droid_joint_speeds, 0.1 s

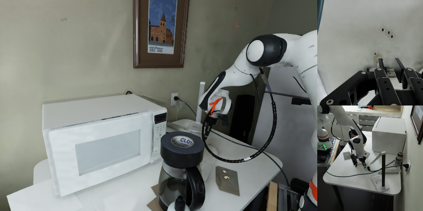R joints -34 37 -6 -110 24 151 -76, 498 -404 45, 15 6 -99, -26 96 2, 23. Camera 191 545 551, 58 -76 -30, -79 -61 4

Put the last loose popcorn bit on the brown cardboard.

[-0.02, 0.05, 0.02, 0.04, 0.00, 0.02, 0.00, 0.75]
